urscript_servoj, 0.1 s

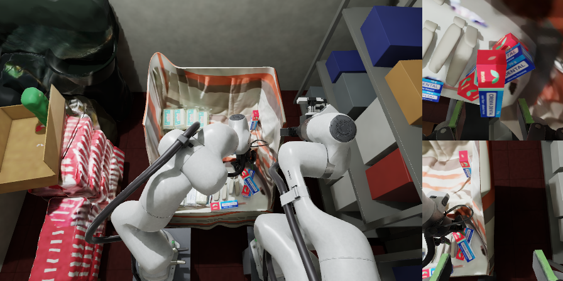R joints -4 -63 -6 -160 -3 126 -6, 349 -313 407, 48 -2 -87, -1 -100 2, 91. L joints -49 33 7 -116 -39 133 -40, 356 -172 10, -37 -20 -91, 50 -87 -1, 63. Camera -135 39 1240, 48 -3 -88, -3 -100 1
servoj([-0.0721, -1.1013, -0.1076, -2.7899, -0.0538, 2.1993, -0.0996]) # right
rq_move(1) # right
servoj([-0.8604, 0.5826, 0.1235, -2.0232, -0.6745, 2.3276, -0.7065]) # left
rq_move(79) # left

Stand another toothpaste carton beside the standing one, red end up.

servoj([-0.9250, 0.6087, 0.1401, -2.0458, -0.6238, 2.4417, -0.7464]) # left
rq_move(80) # left
